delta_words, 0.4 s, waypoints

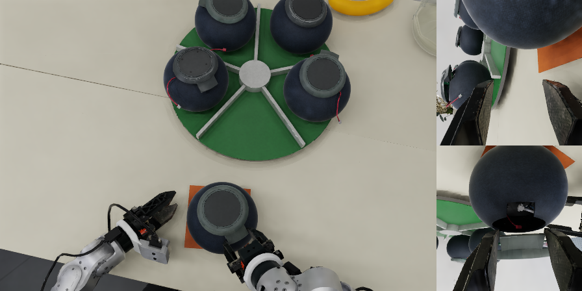R 36 711 76, -33 76 57, -87 0 -50, 38. L -92 788 156, 72 26 65, -2 93 -35, 41. Camera 842, 0 95 33, 100 0 0

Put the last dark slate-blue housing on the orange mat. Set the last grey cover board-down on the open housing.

R right 1 down 13 tipaway 0 close 18 L near 1 tipaway 0 close 1
